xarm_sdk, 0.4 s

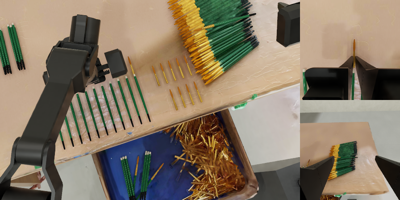R 352 -308 280, 77 1 -64, 0 -100 -2, 86. L 436 121 22, 26 0 -97, 1 -100 0, 2. Camera 138 58 805, 23 -8 -97, -32 -95 0
right.set_servo_cartesian([352.1, -307.8, 280.2, -178.6, -50.3, -1.2])
right.set_gripper_position(848)
left.set_servo_cartesian([435.7, 120.9, 21.7, -179.9, -15.1, 0.4])
left.set_gripper_position(24)

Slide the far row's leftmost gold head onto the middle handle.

right.set_servo_cartesian([352.2, -308.0, 280.5, -178.5, -50.3, -1.2])
right.set_gripper_position(850)
left.set_servo_cartesian([431.6, 119.9, 17.5, -179.9, -15.0, 0.0])
left.set_gripper_position(3)
